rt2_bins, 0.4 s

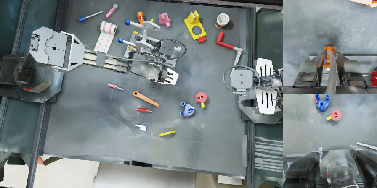R -36 -281 244, -1 25 -97, 100 2 -1, 50. L 56 -29 27, 26 -8 -96, 24 97 -2, 12. Camera -196 22 919, 19 1 -98, 9 -100 1

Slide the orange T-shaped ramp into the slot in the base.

0 128 128 128 128 128 128 38 136 126 128 128 128 128 228
